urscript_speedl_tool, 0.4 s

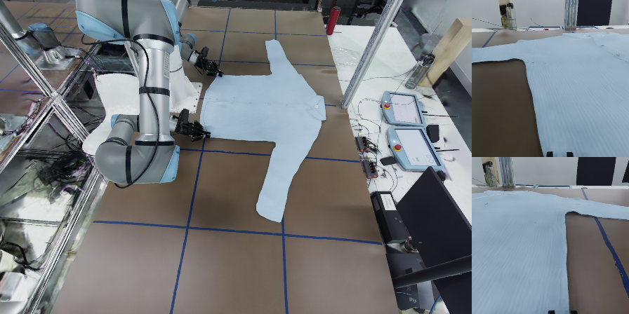R -148 971 830, 89 46 1, 1 1 -100, 11. L -97 973 1355, 86 47 -20, -23 0 -97, 14. Camera 993, 0 82 58, 100 0 0

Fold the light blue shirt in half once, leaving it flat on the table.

speedl(in_tool([0.088, 0.010, -0.048, 0.04, -0.37, 0.02]), a=5) # right
rq_move(254) # right
speedl(in_tool([0.086, 0.003, -0.062, -0.01, -0.36, -0.03]), a=5) # left
rq_move(255) # left
